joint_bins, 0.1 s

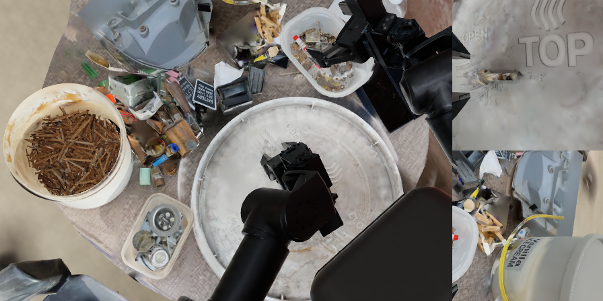R joints 12 -11 -15 -115 7 48 36, 449 -340 167, 76 21 -62, 26 -97 -1, 107. L joints -20 1 -69 -80 -106 -25 -67, 324 -136 61, 46 -11 -88, 16 99 -5, 38. Camera 187 114 1202, 18 -15 -97, -64 -77 0

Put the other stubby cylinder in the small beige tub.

128 128 128 128 128 128 128 255 125 127 129 134 137 127 131 91
